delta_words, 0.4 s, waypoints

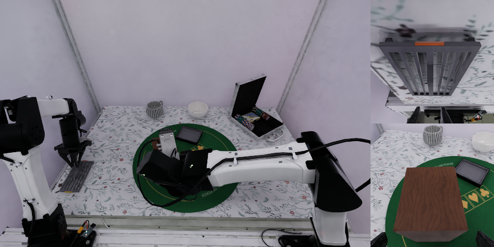R -61 473 377, -23 50 84, 97 1 26, 95. L -462 597 441, -1 89 -45, 100 0 -2, 21. Camera 655, 0 65 76, 100 0 0

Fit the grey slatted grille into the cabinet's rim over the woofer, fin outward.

R down 6 tipaway 0 L right 0 tipaway 0 close 1
